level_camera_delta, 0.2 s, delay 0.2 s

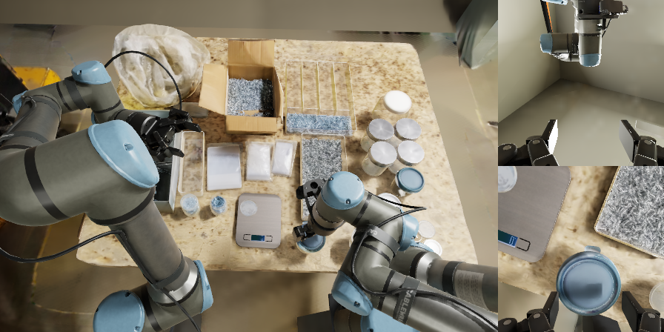R 191 890 238, 0 100 0, 95 0 32, 71. L -129 624 380, 84 -32 -43, 45 0 89, 70. Camera 1003, 1 89 45, 100 -1 0

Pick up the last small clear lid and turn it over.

R500482501500500500499 L500500500500500500499
